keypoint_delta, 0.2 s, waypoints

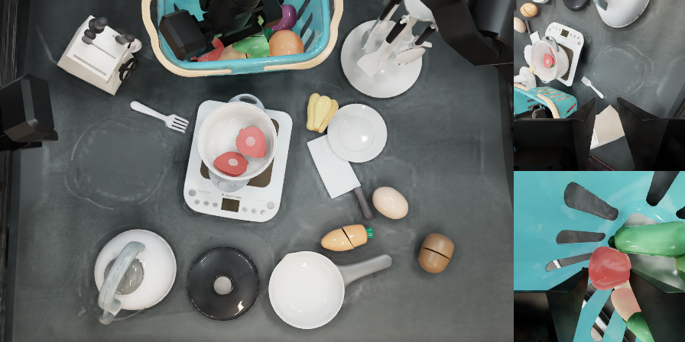R -74 653 280, -38 91 -17, 76 41 50, 45. L -268 522 106, 42 91 5, -88 42 -22, 25. Camera 706, 0 99 12, 100 0 0

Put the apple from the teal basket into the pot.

R504476497499499504491496499 L500500499500501501500501500
